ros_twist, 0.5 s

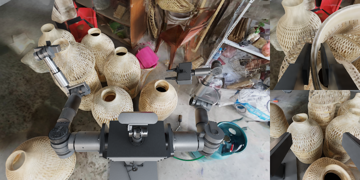R 447 -223 910, 21 87 -44, 97 -23 0, 60. L 735 653 878, 83 15 -53, 18 -98 0, 10. Camera -142 29 1736, 49 -2 -87, -1 -100 2

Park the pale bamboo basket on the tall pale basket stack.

right_twist: {linear: {x: -0.001, y: -0.004, z: 0.000}, angular: {x: 0.00, y: 0.00, z: 0.00}}
right_gripper: {position: 0.060}
left_twist: {linear: {x: 0.002, y: 0.009, z: -0.066}, angular: {x: 0.01, y: 0.07, z: 0.00}}
left_gripper: {position: 0.000}
